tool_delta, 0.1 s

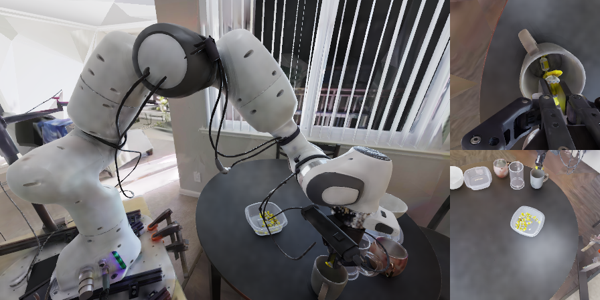R 311 508 345, 0 100 -2, -26 2 96, 14. Camera 663, 0 41 91, 100 1 0

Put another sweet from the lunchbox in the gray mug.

R491507504497499502487
